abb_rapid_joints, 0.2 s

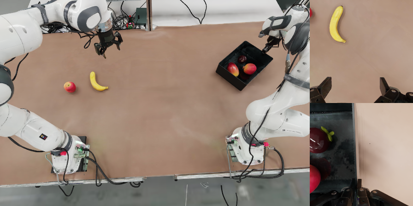R joints -25 32 -1 -102 0 133 -63, 593 -806 94, -4 -2 -100, 64 -77 -1, 4. L joints -33 -6 -4 -117 -1 111 -73, 428 225 342, -1 0 -100, 62 -78 -1, 84. Camera -249 9 1076, 44 -1 -90, -4 -100 -1
T_ROB_R: MoveAbsJ [-24.6,32.1,-1.2,-101.5,-0.4,132.7,-63.0], vmax, fine, tool0;
T_ROB_R: g_MoveTo 3.8;
T_ROB_L: MoveAbsJ [-32.6,-6.3,-3.6,-116.9,-0.8,111.3,-72.9], vmax, fine, tool0;
T_ROB_L: g_MoveTo 84.4;

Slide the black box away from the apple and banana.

T_ROB_R: MoveAbsJ [-25.8,33.3,-0.4,-100.3,1.4,134.0,-64.3], vmax, fine, tool0;
T_ROB_R: g_MoveTo 0.0;
